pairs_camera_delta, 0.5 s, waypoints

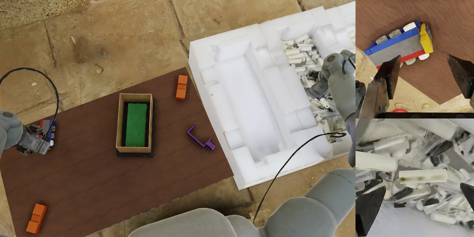R 573 -128 1397, 18 11 98, -73 -65 20, 90. L -502 86 1220, -9 18 98, -42 89 -20, 58. Camera 1447, 0 -30 -95

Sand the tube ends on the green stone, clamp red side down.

R: position x=+0 y=+0 z=+0 | L: position x=+4 y=+2 z=+5 rotation rx=+8.2 ry=+2.1 rz=+31.4 grip=+1
